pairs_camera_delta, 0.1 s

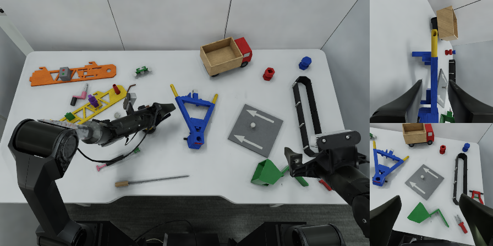R 289 60 613, -9 -35 93, 98 -19 2, 91. L -51 -41 846, 78 -32 54, 40 -41 -82, 39. Camera 847, -2 -40 -92

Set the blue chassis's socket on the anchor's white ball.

R: position x=+0 y=+0 z=+0 rotation rx=+0.0 ry=+0.1 rz=+0.0 grip=-1 | L: position x=+14 y=-7 z=+10 rotation rx=-0.1 ry=-0.1 rz=-0.2 grip=-2
